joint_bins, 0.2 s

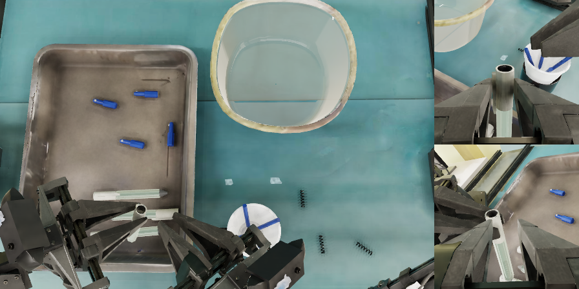R joints 34 28 3 -87 77 149, -99 53 205, 72 68 -17, 54 -69 -48, 21. L joints -44 -4 49 89 62 -137, -85 104 183, 41 -85 -34, -88 -47 11, 17. Camera -157 -4 812, 26 0 -97, 1 -100 0

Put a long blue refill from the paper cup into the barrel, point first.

128 123 124 151 124 133 83 128 128 128 128 128 128 0
